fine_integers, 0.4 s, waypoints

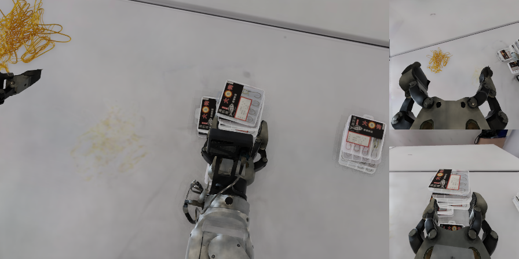R 470 -38 61, 99 1 -17, 1 -100 -1, 77. L 463 335 224, 79 -23 -56, -29 -96 -1, 120. Camera 191 -9 1031, 25 5 -97, 18 -98 0
46955,-3792,6149,-23906,-98,-20187,7667,46340,33524,22389,26384,-4005,14031,12020

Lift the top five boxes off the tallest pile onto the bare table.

47288,-9379,6065,-23874,-343,-20177,5958,46340,33524,22389,26384,-4005,14031,12020
